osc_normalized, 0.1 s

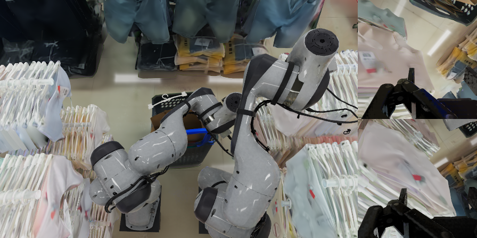R 273 -359 1276, 36 -16 -92, 58 81 8, 88. L 334 -239 963, 40 -15 -90, 77 58 25, 74. Camera -260 -13 1983, 48 2 -88, 3 -100 -1

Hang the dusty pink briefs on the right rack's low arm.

[-0.002, -0.015, 0.017, -0.008, 0.001, -0.044, -1.00, -0.003, -0.082, 0.008, -0.023, 0.021, -0.085, -0.69]
